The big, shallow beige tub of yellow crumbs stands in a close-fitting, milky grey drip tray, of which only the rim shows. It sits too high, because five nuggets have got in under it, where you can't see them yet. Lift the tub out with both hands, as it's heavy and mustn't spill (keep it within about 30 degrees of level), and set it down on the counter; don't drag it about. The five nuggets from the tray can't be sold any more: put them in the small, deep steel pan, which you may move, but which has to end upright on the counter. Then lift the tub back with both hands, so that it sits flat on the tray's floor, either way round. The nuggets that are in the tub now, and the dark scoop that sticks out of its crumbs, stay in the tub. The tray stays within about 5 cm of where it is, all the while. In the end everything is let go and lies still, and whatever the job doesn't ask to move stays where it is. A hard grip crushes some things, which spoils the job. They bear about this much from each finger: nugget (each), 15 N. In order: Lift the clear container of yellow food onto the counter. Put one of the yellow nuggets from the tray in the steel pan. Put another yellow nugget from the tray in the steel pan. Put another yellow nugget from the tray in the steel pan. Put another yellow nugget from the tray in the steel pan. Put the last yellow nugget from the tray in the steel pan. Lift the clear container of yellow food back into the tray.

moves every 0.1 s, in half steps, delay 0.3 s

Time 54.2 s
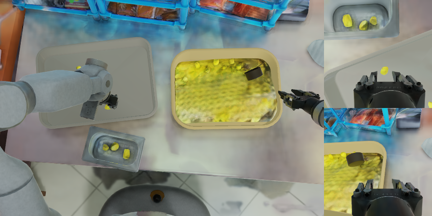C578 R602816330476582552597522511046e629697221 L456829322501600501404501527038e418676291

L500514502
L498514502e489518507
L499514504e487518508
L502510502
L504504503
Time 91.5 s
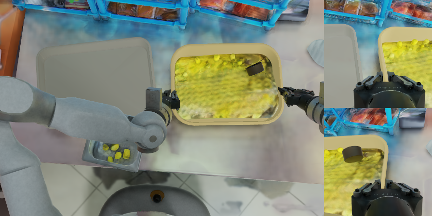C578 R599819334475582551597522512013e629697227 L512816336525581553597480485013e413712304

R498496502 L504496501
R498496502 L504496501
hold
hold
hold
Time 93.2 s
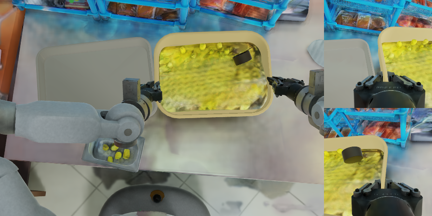C578 R584803338475581552597522512013e625688227 L498800339525580554597479486013e392708293

R452508500 L457510495
R452506500 L455510496498498500490
R438506506498496500490 L439506500
R420504508498494500490 L425510500498496502490
R452506502e491504527 L455508496
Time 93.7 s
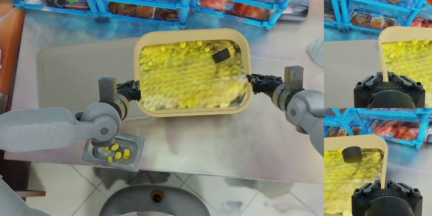C578 R569803341474581552597522513013e621686236 L483800340525580555597479487013e378710283

R452504500e493506525 L455508494
R438506502500496500490 L441506496
R422504504500494500490 L425510496496496501490
R454506500 L457510493
R454506500 L457510493
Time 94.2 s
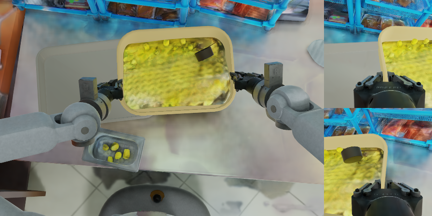C578 R555803343473581551596523515013e617685244 L469800342523579556597479489013e368712271

R438506502500496498490 L441508494
R422504502 L424510492
R453504498 L457510492498498498490
R453504498e485508526 L459510491
R439506500e477510537 L442508491498498498490
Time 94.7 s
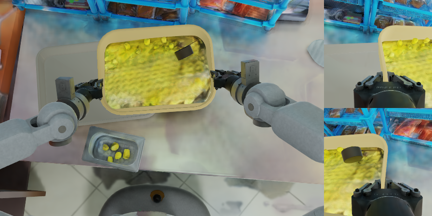C578 R540804344472581551596523517013e611684254 L454801342522580556597480490013e358717256

R419504500500494500490 L424512492496494501490
R452504500 L457510493
R454504500 L457508493
R439504500 L444508487
R421502500500496500490 L428510487498496498490
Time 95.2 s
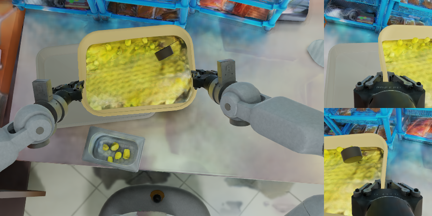C578 R526804345472582550596522518013e605685263 L439802341521580556598480492013e353723240

R454502502e487518524 L459506491
R454502502e491524523 L459506493
R439504500500496500490 L446506489
R429502499 L434510488498496498490
R454502500 L459506491
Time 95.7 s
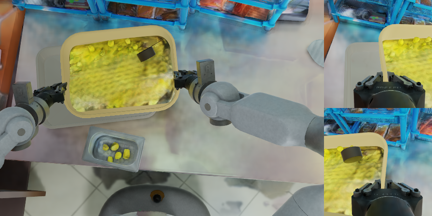C578 R513805345471582550596522519013e598686270 L426803340520580556598480493013e351729226

R464502499e491526521 L469506492
R463502497e495532521 L469506492
R463502497 L471506492
R471502498 L475506493
R478502499 L481506492e500484486
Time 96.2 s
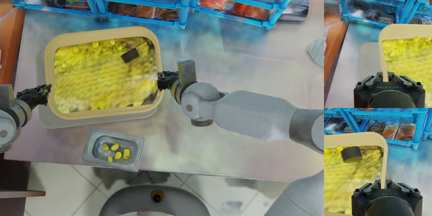C578 R500805344470582549595523520013e593690277 L414803339520580557598480493013e351734216

R482502498e502526512 L487506492e499478490
R486502500e506530511 L489506493
R488502500 L493506495
R488502500 L493506493
R486502500 L491506493
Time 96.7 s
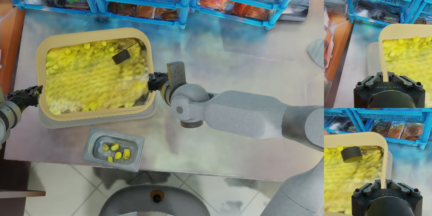C578 R494806343470582549595523521013e591694280 L408803338520580557598480494013e351733212

R488502500e503524508 L491506493e499480496
R492502501e509528507 L497506492e498474498
R496502502 L501506496
L505506495
L505504495
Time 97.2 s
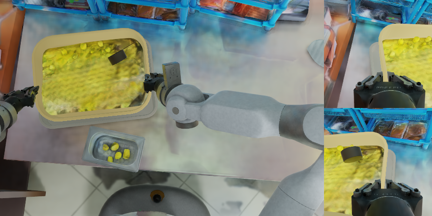C578 R491806343470582549595523521013e591697281 L405804338520580557598480494013e351732210

L505504495
L505504495
L505504495
L505504495
L504502498
L504502498
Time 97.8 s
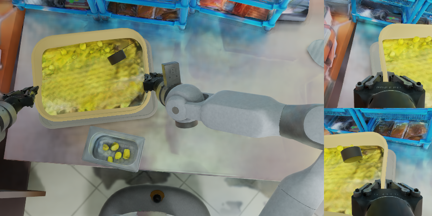C578 R491806343470582549595523521013e591699282 L405804338520580557598480494013e351730210

L504502498
R499518496 L503520494
R501536492 L505538489
R501548490 L504548487
R501548492 L505548491
R499544496e498534512 L504544498
R498538496e497532510 L504538498
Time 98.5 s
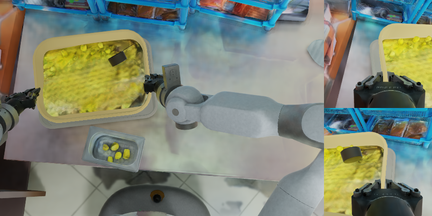C578 R491810343470581550595522521013e591702283 L405808337520580557598480495013e351729210

R498532496 L502530498
R498518498 L502516498
R498516498 L502514500
R498516502 L502514502
R498516500 L502516502
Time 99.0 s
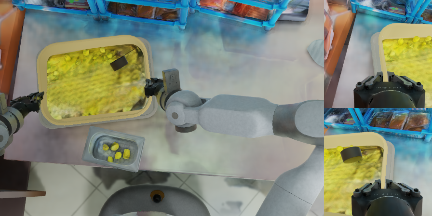C578 R491819343470582549595522521013e590708285 L405817336520580556598479495013e351728213

R498514498 L502516500
R496514499 L502518498
R496514499 L501518496
R496514497 L501520494
R495510495 L501518492
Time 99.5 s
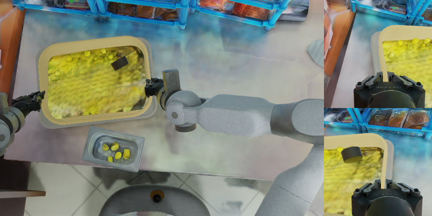C578 R492822344470582550595522520013e590710286 L405819338520580557598479495013e351728215

R495506495 L501516490
R495504495 L501514490
R495504495 L501514490
R495504495 L501514490
R495504495 L501514490
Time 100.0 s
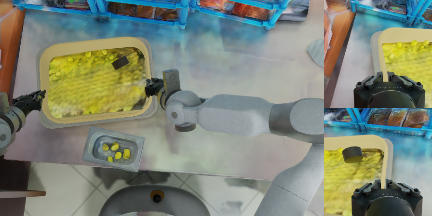C578 R492823344470582550595522520013e589711286 L405820339520579558598479494013e351728216

R495504495 L501514490
R495504493 L500514488
R495504493 L500514488
R495502493500498500520 L500512488496500501520
R495500495500498500520 L498510488496500501520
R497496492500498498517 L498504488496502501517
R509496495498500496505 L489498493498500502505
R525470473 L479466475
R537444455 L472440451
R539430446 L471426445
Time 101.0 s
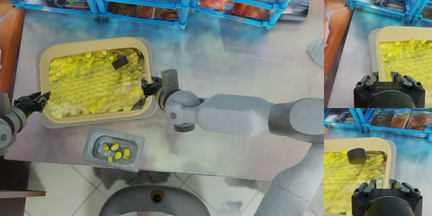C578 R490822344469581550595523522031e590709285 L407821337522580556597478493031e351728214

R539432445 L475426447
R528464466 L484458470
R514494486 L493490491e503488490
R511510494 L494504497e498486502
R511512494e508510497 L492504497
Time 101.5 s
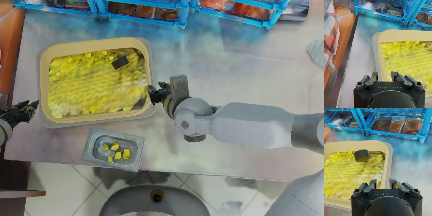C578 R496806335469581550595523522031e598700278 L402806326521580556597478494032e354731197

R511512494e508510497 L492504497
R511512494 L492506497
R510508497 L492506497
R508506497 L494504497
R504504499 L494504499
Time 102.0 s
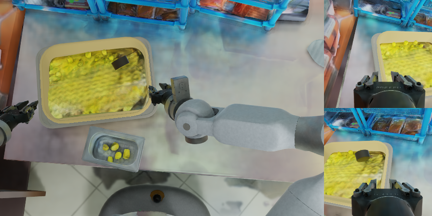C578 R496805334469581550595522522031e599700276 L402804326521580557597479493032e354729196

L496502499
hold
hold
hold
hold
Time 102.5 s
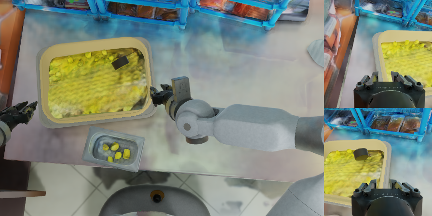C578 R497806333470582549595522521031e600701276 L401805326521580556598479494032e354729196

hold
hold
hold
hold
hold
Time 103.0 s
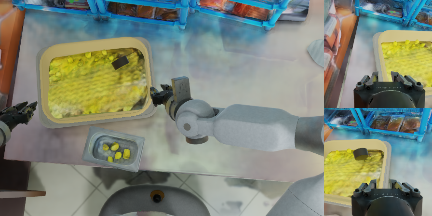C578 R497806333470582549595522521031e600701276 L401805325521580556598479494032e354729196

hold
hold
hold
hold
hold
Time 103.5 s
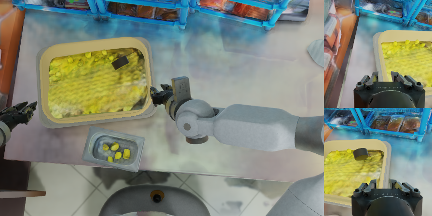C578 R497806333470582549595522521031e600701276 L401805325521580556598479494032e354729196

done
